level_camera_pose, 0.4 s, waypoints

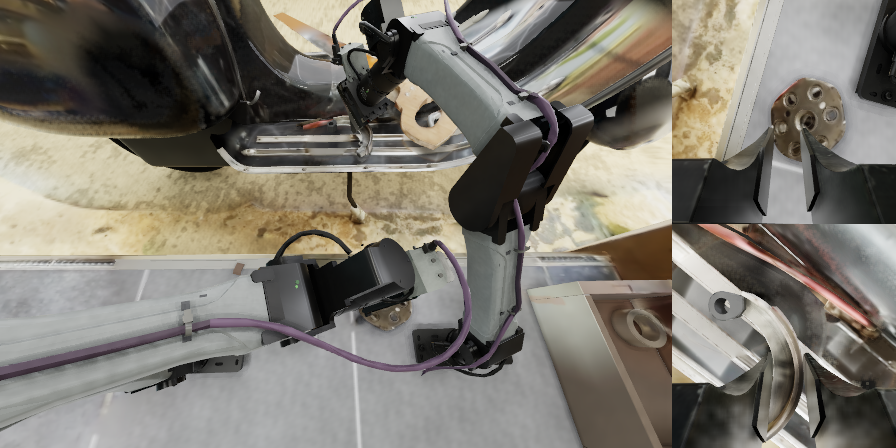R 63 401 461, -35 83 43, 75 -2 66, 27. L 109 434 68, 72 65 22, 29 1 -96, 25. Camera 549, 2 91 41, 100 -2 0
R516600365465583543575498566027 L527608267572565522529501404025

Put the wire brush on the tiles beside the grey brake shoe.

R513593355474584547583495556000 L518606277575564517522500402024
